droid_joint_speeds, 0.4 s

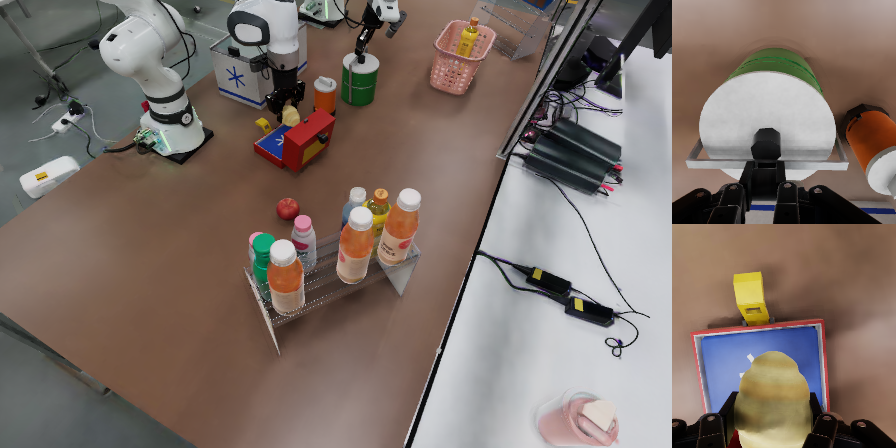R joints 6 -15 28 -163 12 148 -141, 307 -345 122, 2 -3 -100, 27 96 -3, 57. L joints -49 28 -1 -93 -13 109 -46, 377 33 185, -30 2 -95, 6 -100 -4, 21. Camera 867 -1152 877, -24 54 -81, 88 47 5

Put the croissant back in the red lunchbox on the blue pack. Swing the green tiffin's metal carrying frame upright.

[-0.03, 0.14, 0.01, -0.02, -0.05, 0.16, 0.03, 0.79, 0.05, 0.10, -0.02, 0.16, -0.03, -0.11, 0.03, 1.00]
